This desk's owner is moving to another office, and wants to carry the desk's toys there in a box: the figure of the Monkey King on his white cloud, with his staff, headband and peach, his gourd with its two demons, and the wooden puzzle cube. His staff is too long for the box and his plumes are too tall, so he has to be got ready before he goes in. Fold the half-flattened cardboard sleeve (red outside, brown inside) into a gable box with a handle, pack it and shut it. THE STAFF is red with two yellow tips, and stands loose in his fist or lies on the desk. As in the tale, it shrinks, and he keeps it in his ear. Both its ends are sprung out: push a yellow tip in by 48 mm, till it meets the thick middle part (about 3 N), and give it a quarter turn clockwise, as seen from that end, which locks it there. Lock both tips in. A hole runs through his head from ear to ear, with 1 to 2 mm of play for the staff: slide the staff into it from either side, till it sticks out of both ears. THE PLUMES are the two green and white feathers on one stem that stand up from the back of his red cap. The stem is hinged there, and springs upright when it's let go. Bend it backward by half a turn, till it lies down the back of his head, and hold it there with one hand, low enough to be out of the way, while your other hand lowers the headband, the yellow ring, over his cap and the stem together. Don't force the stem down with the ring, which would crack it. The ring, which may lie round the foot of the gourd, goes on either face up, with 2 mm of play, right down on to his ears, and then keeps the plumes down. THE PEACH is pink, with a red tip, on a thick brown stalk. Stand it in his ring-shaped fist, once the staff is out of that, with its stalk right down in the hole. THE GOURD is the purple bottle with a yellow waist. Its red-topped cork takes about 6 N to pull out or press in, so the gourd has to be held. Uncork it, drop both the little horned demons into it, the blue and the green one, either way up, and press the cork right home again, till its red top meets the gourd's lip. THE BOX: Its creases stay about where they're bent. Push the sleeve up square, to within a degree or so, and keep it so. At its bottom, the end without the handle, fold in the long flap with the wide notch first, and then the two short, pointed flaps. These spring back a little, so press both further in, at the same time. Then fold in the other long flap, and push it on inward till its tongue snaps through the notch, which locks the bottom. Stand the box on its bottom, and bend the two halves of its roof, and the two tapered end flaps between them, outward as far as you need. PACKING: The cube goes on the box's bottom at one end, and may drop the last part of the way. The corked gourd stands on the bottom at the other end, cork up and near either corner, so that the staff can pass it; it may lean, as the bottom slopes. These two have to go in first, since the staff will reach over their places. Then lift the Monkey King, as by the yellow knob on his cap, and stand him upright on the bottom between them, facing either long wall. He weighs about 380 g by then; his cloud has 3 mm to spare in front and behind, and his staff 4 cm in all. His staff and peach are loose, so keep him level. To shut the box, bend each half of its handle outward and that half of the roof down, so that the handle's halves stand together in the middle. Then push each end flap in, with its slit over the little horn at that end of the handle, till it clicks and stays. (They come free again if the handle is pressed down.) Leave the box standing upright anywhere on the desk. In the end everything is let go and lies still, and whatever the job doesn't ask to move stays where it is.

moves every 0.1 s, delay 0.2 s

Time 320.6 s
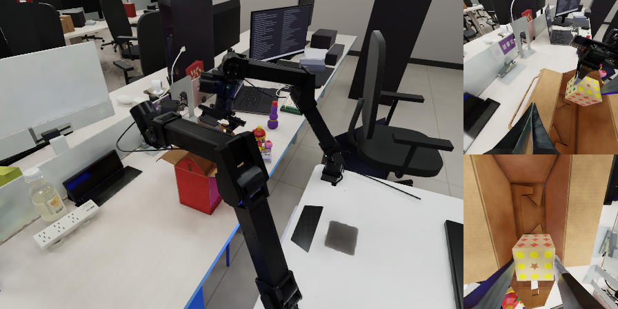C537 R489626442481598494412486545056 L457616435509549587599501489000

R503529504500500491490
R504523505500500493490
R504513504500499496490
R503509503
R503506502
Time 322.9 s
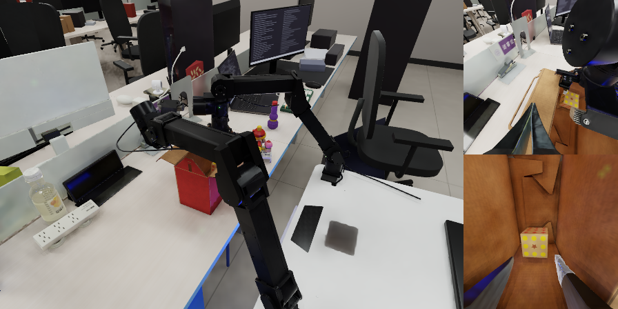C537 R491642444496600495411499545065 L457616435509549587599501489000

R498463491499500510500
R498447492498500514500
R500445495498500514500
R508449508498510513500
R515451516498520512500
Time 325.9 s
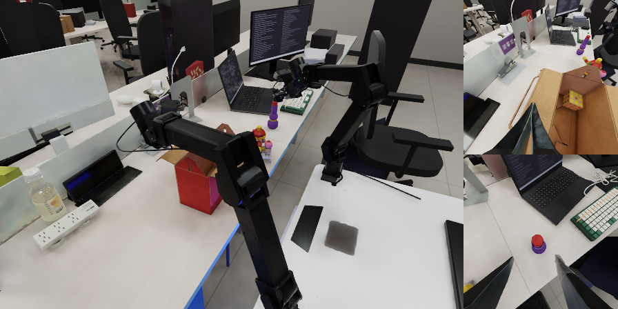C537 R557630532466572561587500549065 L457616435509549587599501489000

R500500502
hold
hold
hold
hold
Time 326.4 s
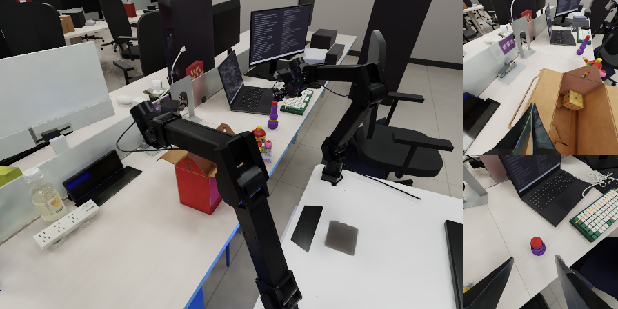C537 R557629533466571562588500548065 L457616435509549587599501489000

R497506506500500500482
R493512511500500500482
R490518516500500500489
R488520519
R491515515
R494508510
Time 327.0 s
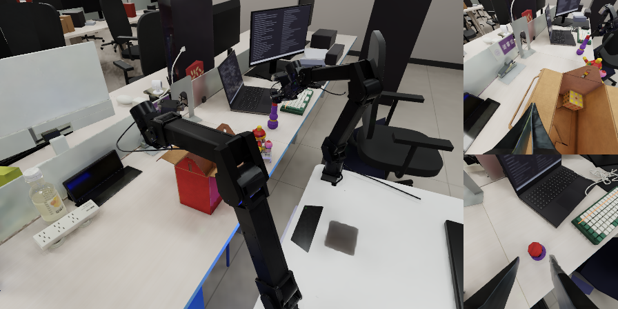C537 R555635537467572561588500548047 L457616435509549587599501489000

R496501505
R498500502
R499499500
hold
hold
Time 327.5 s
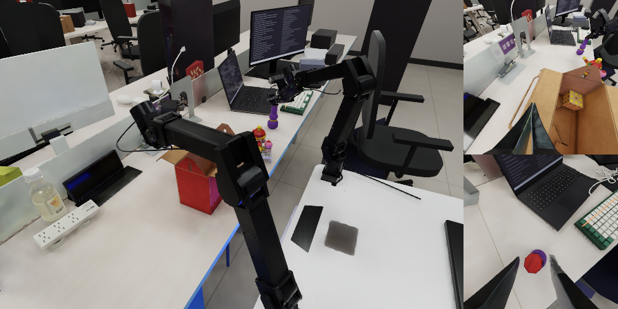C537 R553639540466571562588500548047 L457616435509549587599501489000

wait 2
R499499500500500500460
R499499500500500500460
R500499500500500500468
R500499500500500500477
R500499500500500500477
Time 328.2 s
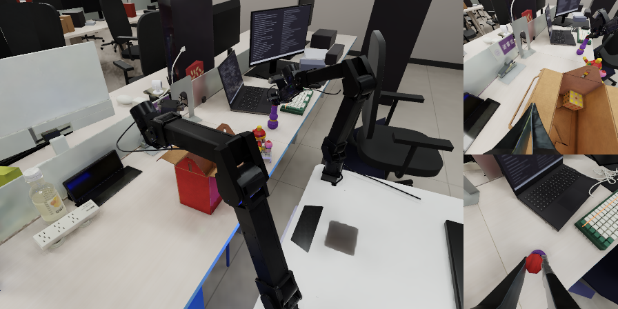C537 R553638540466571562588500548024 L457616435509549587599501489000

R500499500500500500477
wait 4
R500493500
R500486500
R500472499
R500461499
R493450487503488501490
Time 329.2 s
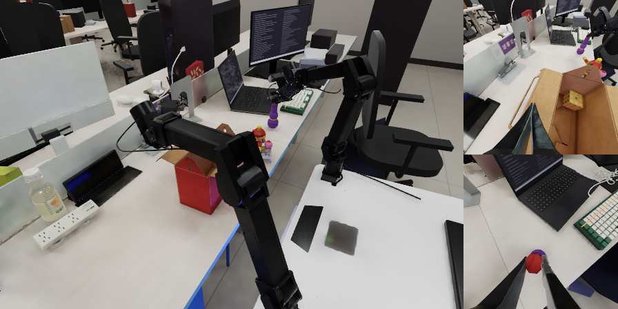C537 R553635540467572561588500548024 L457616435509549587599501489000

R488446475505477502490
R478448460507467503490
R473453452508462504490
R469460445507462504490
R467463442507464504490
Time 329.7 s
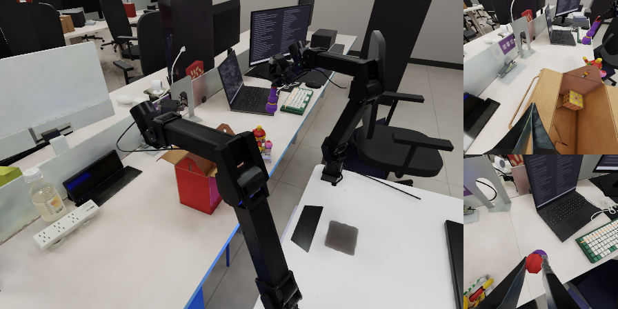C537 R548611531448565555572499570024 L457616435509549587599501489000

R466466440507466503490
R466468440507468503490
R467471439506470504490
R467472438506471504490
R467474437506471504490
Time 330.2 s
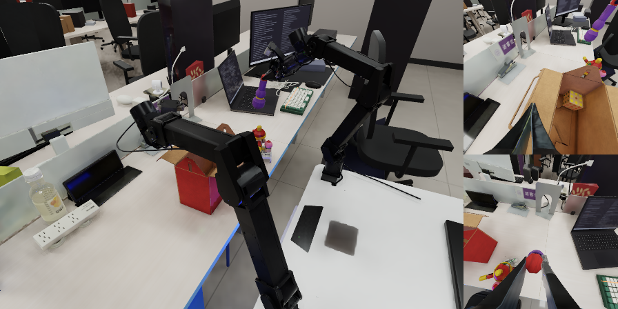C537 R532594505423557527527492596024 L457616435509549587599501489000

R467476437506471504490
R467480438505472503490
R466482438505472503490
R466484438506472504490
R467485438506472504490
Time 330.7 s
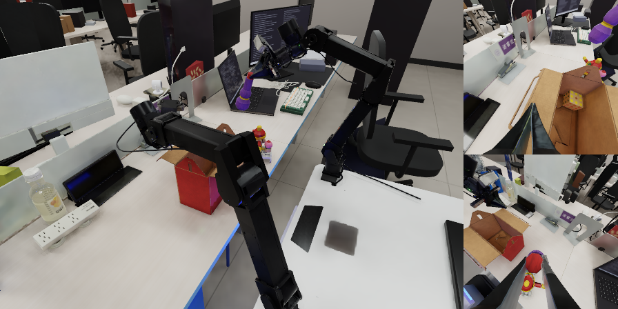C537 R516582476415552494483483597024 L457616435509549587599501489000

R467487438507471504490
R467489437507470505490
R467495435507467505490
R468498434507464505490
R471505437508460505490
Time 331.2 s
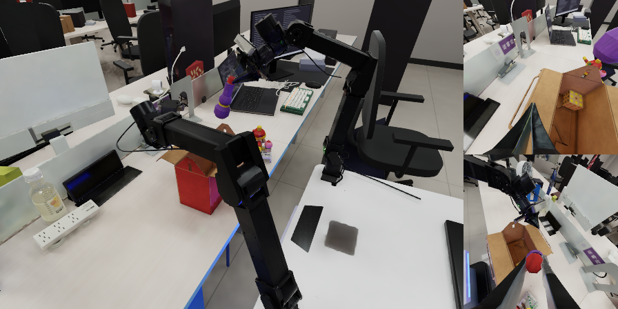C537 R499576447422550461443471577024 L457616435509549587599501489000

R475511440509458505490
R482523451508460508490
R490533461506464511490
R496527477503477506490
R500518486501488500490
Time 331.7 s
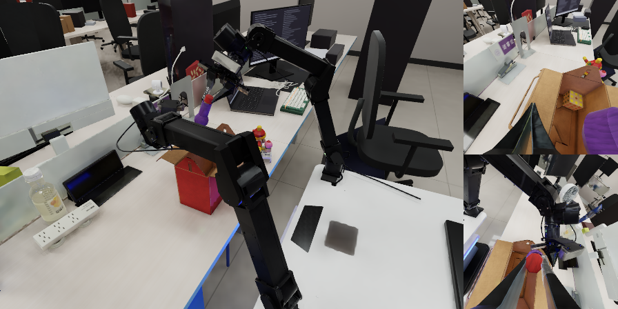C537 R484583422451552431414458530024 L457616435509549587599501489000

R504508491499494497490
R505502492498496498490
R505499492498496499490
R504498492497497500490
R504498492497497500490
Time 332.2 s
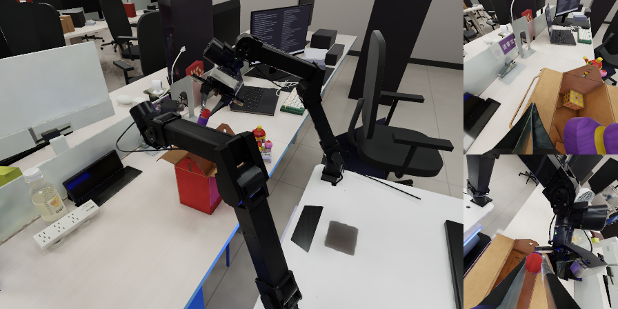C537 R483590419459555428412456517024 L457616435509549586599501489000

R504497493497496500490
R504494494497497501490
R503495494497497501490
R503495494497497501490 L498501499
R503495495497498501490
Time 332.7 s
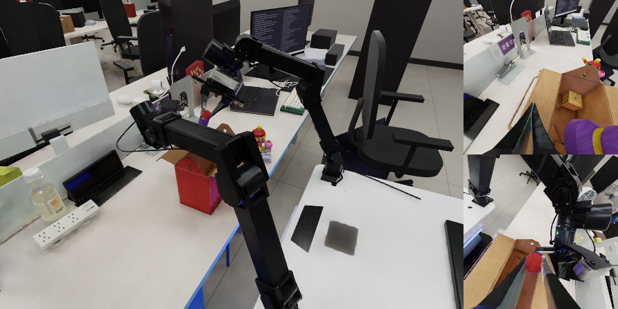C537 R483591419460556427411457516024 L458616435510549587599500488000

R503495495497498501490
R502495496498498501490
R502495496
R502496497
R499503501
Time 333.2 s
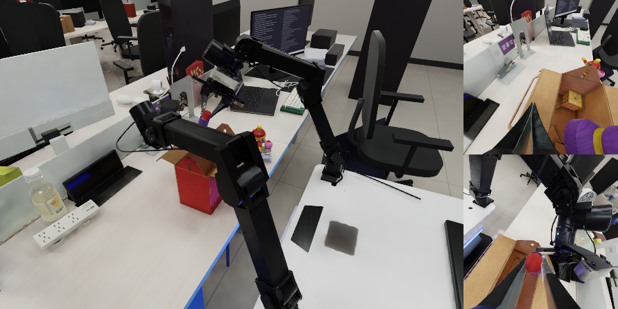C537 R484590418461554426411457516024 L457616435510549587599500489000

R497506505502502499490
R497505505503502499490 L502499500
R497504505503502499490 L502499501
R497505505502502499490 L502499501
R497507505502502499490 L502499500
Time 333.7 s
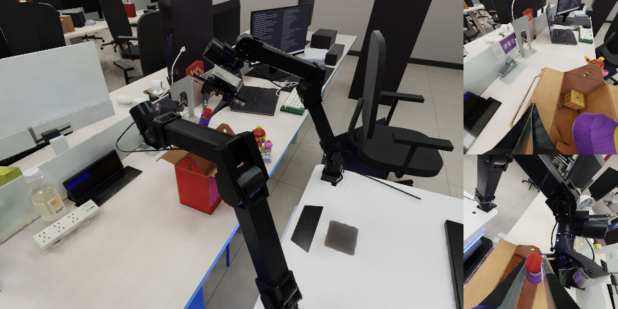C537 R485588416462552423411456515023 L457616435508550586599502490000

R497505504502502499490
R498500504
R499500503
R499502502
R499502501
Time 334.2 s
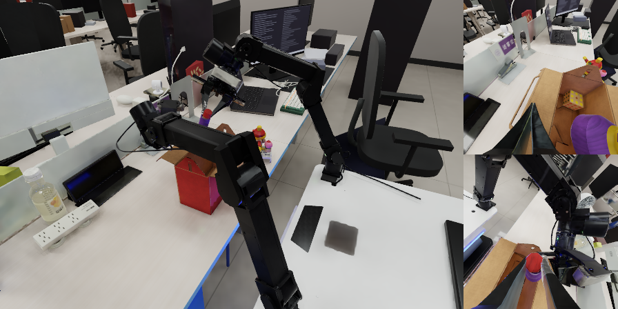C537 R484589417462553424411457515023 L457616435509549587599501489000

hold
hold
R502499505 L498498495
R504497510 L495495490
R508490525500501503490 L493484479501502500500
R510485536498500505490 L490472469503503500500
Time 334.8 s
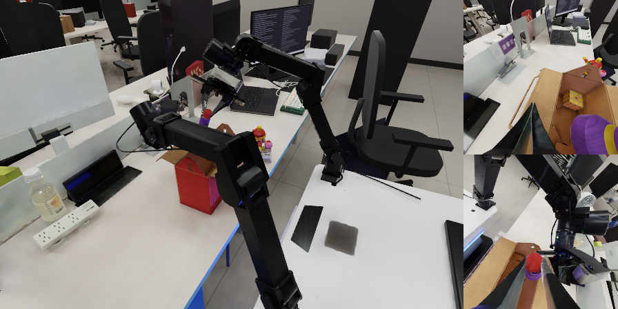C537 R484589418461553425411457515023 L457616434509549587599501489000

R510483551496503506490 L501470454509508499500
R509483559494506507490 L513477443515512498500
R506492563494508504490 L523499442517514497500
R502500564495509502490 L527517446517514497500
R499511562495509499490 L525528455515513499500
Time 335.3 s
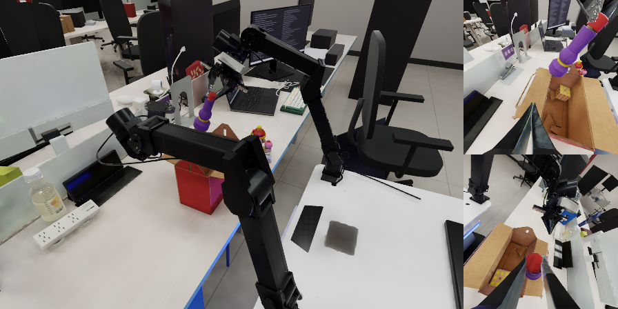C537 R486585441451548427416452524023 L457607415519537591598498480000

R497520561494509499490 L522530461514511500500
R495528558494509495490 L516523472510508500500
R493531555493509493490 L511516481507506500500
R492540549491510489490 L507509491504503500500
R492545545490511486490 L504502496
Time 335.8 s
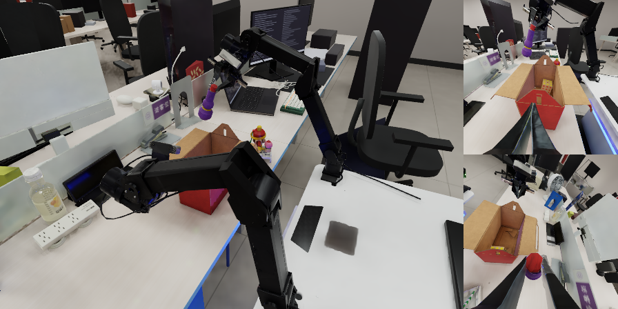C537 R485593473440546435421456542023 L466618397534519592594500465000

R491552534489513485490 L501498499
R491559525488514483490 L501497499
R491560505491514488490 L501498499
R492556488494512494490 L501498499
R492541485498508499490 L501498499
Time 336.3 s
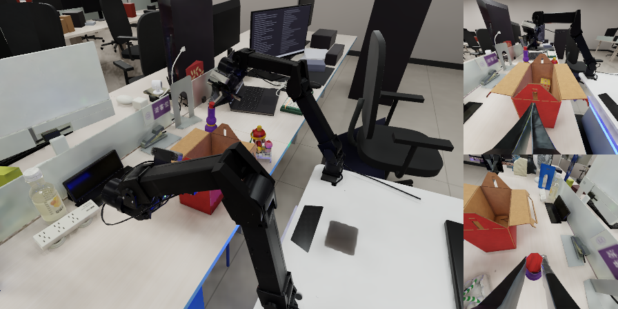C537 R482620490439551439423483562023 L467620395536517592593501464000

R493525490500504502490
R496513498
R499508500
R500503500
R500503500
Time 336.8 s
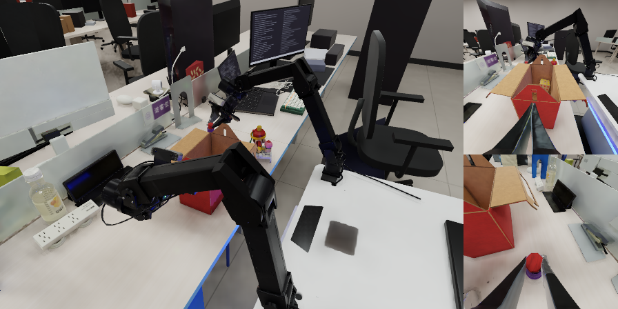C537 R480638485436551443429488569023 L467620395536516592593501464000

R501503500
R501503500
R501503501
R501503501
R502503500
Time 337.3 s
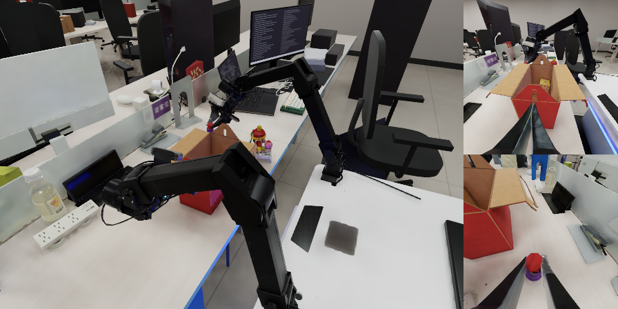C537 R479638485435550442429488569023 L467620395536516592593501464000

R502503501
R501503501
R501503501
R501503500
R501502501
R501502501
R501502500
R501502500
R501502500
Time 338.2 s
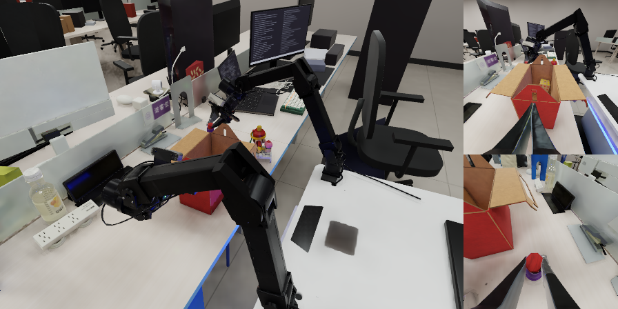C537 R480638485435550443429488569024 L467620395536516592593501464000

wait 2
R500501500500500499520
R500501500500500499520
R500501500500500500516
R498493497498498503500
R496491497501498497500
R496491497503499490500
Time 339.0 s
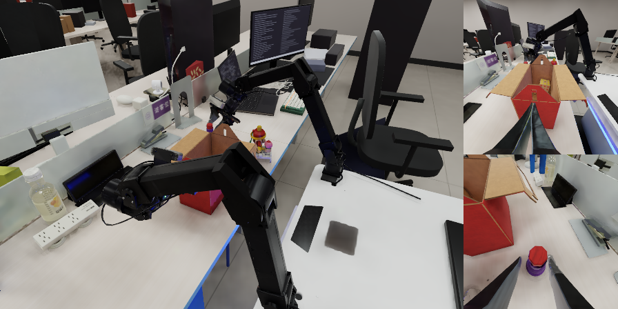C537 R481641486436554445430490570042 L467620395536516592593501464000

R498497497505500485500
R501502498506501483500
R502503500505501486500
R503502499503501490500
R502501500501501494500
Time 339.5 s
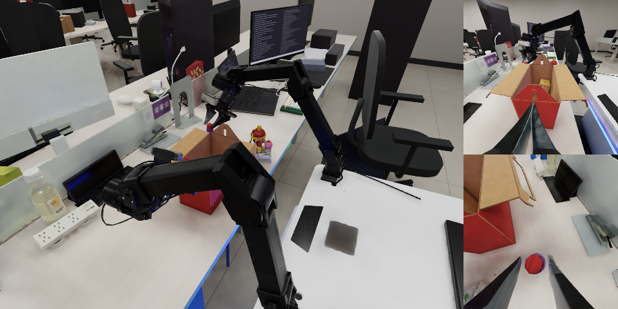C537 R478638485446566448428496569042 L467620395536516592593501464000

hold
hold
hold
hold
hold
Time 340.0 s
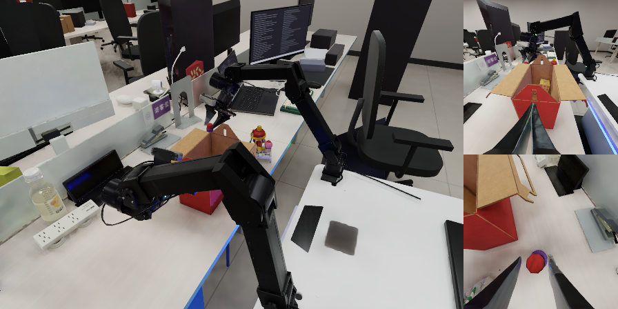C537 R479638485451571450428500570042 L467620395536516592593501464000

hold
hold
R499500500500500500460
R499500501500500500460
R499500501500500500473
R500500501500500500478
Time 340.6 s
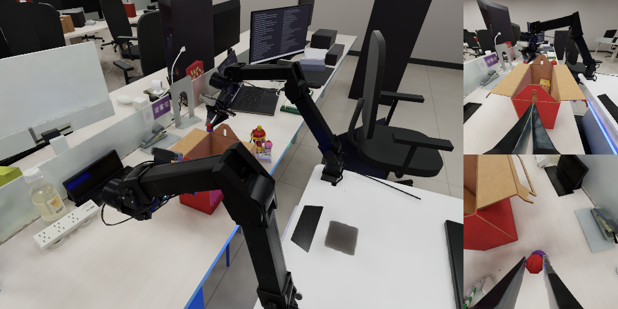C537 R479638485451571450428500570026 L467620395536516592593501464000

R500500501500500500478
R500500500500500500478
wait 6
R500493501
R500486500
R501472504501500503490
R501461508501499505490
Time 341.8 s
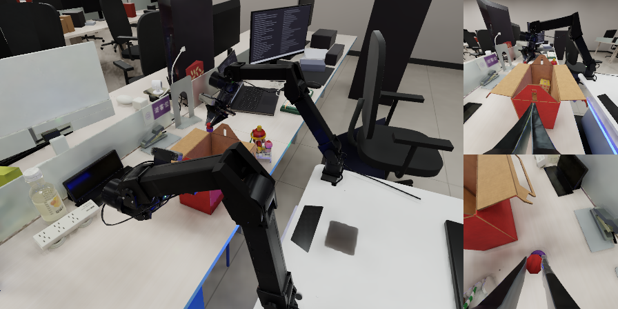C537 R478637486451571450428500570024 L467620395536516592593501464000

R502444509504493517490
R504434507506487527490
R505429486506483530490
R505425466506482530490
R506432446504482523490
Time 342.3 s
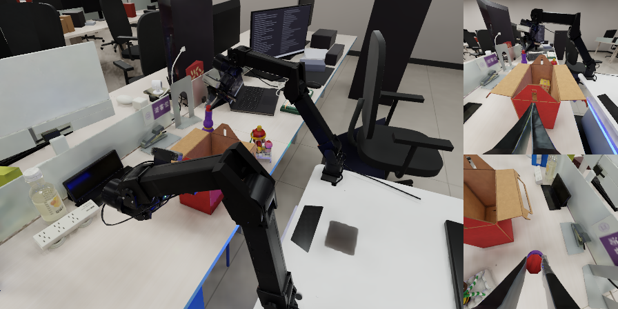C537 R479617490441564451425480564024 L467620395536516592593501464000

R506441439501482518490
R507453436500484513490
R508459435499486511490
R508464430499486508490
R507468428498486505490
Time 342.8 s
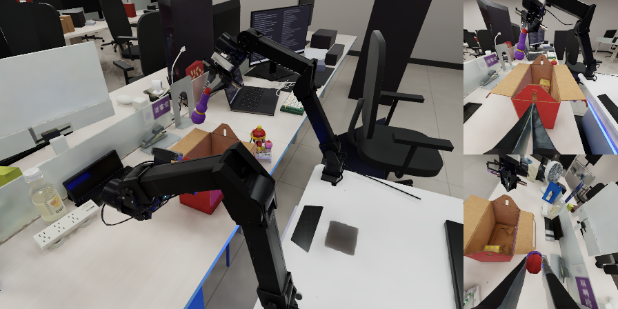C537 R481592466439551439421455542024 L467620395536516592593501464000

R507481426499486503490
R507492427500486502490
R504507434502489498490
R503513440503490496490
R501514460503495495490
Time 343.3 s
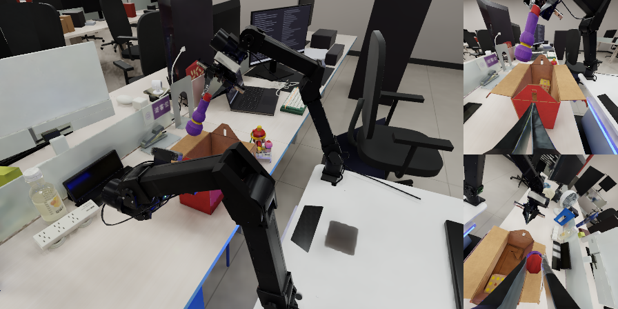C537 R483584432453548426415452523023 L467620395536516592593501464000

R499513476502498495490
R499506492
R499501497
R500497498
R500497499
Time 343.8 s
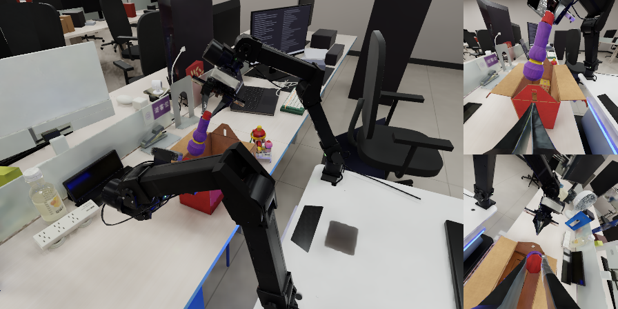C537 R484590417462554425411458515023 L467620395536516592593501464000

R500497498
R500497498
R500497498
R500497499
R500498500
R500498500
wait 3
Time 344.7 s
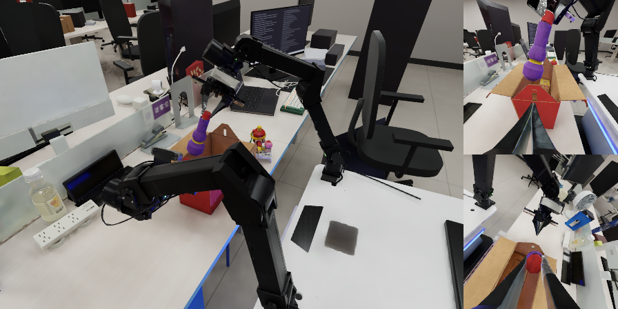C537 R484590417461554425411457515023 L467620395536516592593501464000

R500503500
R500506500500499499490
R500512500501498498490
R500517501502498497490
R497531496503498491490
R495539492504499487490
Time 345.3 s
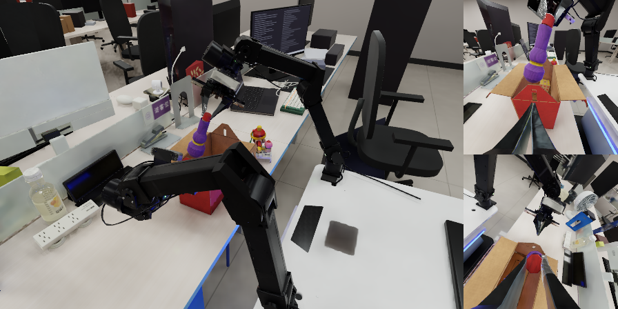C537 R484592417463554425410458514023 L467620395536516592593501464000

R494545488505500485490
R495545488506500485490
R496544493506501485490
R498546496506501484490
R498545495505501487490
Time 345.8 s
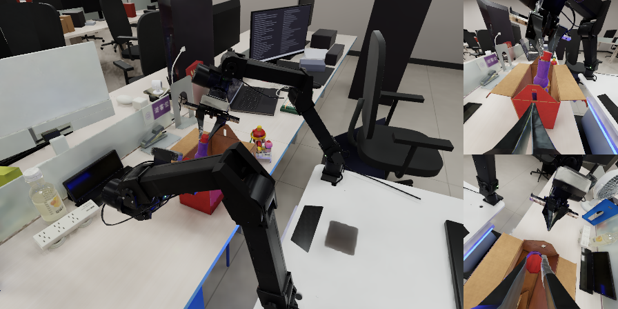C537 R481608412475563427404474510023 L467620395536516592593501464000

R496544491505501490490
R495537490504501494490
R494532491503501496490
R496521495502501497490
R497514497
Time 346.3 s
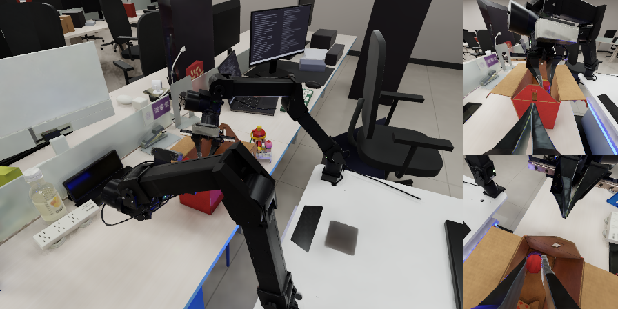C537 R480627408486570430401489510023 L467620395536516592593501464000

R499508500
R500506501
R501506501
R501505501
R501505501
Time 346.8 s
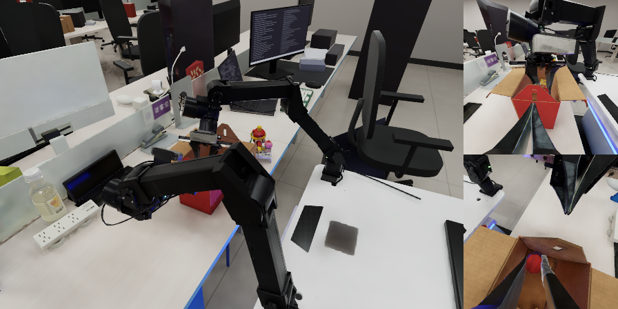C537 R479630407486570430401490510023 L467620395536516592593501464000

R501504501
R501503501
R501502500
hold
hold
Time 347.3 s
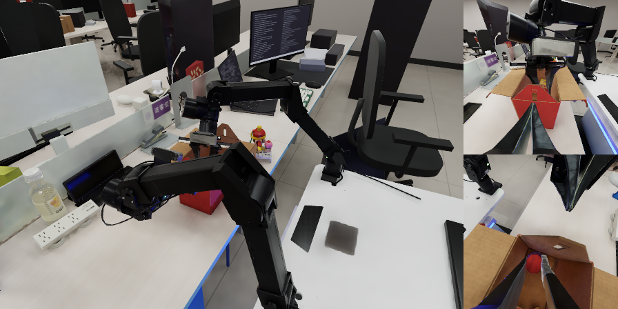C537 R479631407486571431401491510023 L467620395536516592593501464000

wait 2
R500502500
R499503500
R498505499
R496506498
R497506498
R497504499
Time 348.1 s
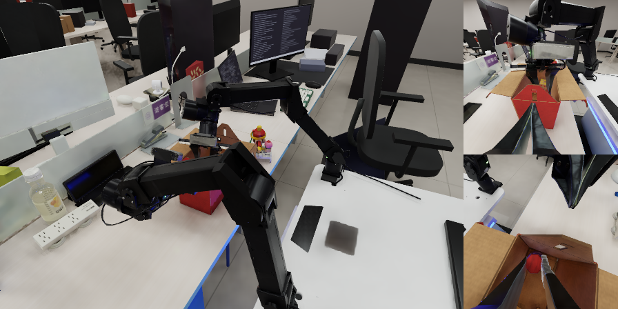C537 R479633407487572431401492510023 L467620395536516592593501464000

R498502499
R498501500
R498501500
R498501501
R498501501
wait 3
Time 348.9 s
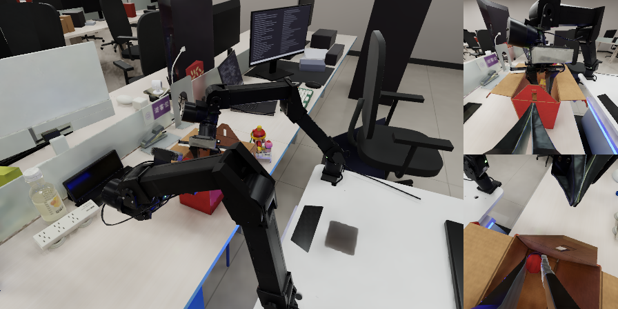C537 R478634406487571431401492511023 L467620395536516592593501464000

R499501500500500501515
R499501500500500501515
R499501502501500501513
R501498501
R502491500
